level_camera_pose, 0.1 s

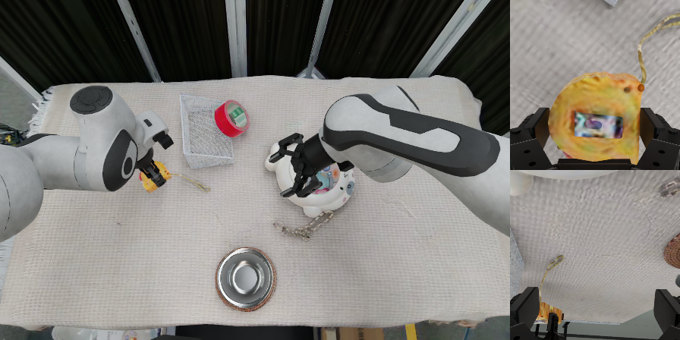R 53 706 270, -69 70 -20, 28 0 -96, 85. L -276 758 304, 0 100 0, 66 0 -75, 66. Camera 850, -1 93 38, 100 1 0
R513677317431570480528500404085 L431690326500600500566500425066

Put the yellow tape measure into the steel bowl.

L437688320500600500566500425026
